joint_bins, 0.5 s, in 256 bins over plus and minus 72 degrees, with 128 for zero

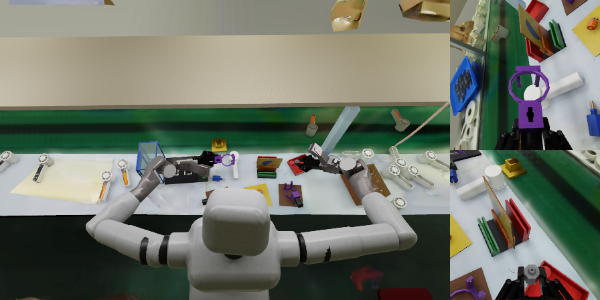R joints 64 83 -87 -84 54 -4 46, 459 -348 124, 46 64 -62, 85 -53 7, 20. L joints -37 57 53 -104 -3 -7 -33, 461 66 164, 38 -79 -47, -70 8 -71, 30. Camera -139 25 1234, 52 -1 -85, -1 -100 0

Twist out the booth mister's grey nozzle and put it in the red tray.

122 125 124 136 136 127 121 0 128 128 128 128 128 128 128 0
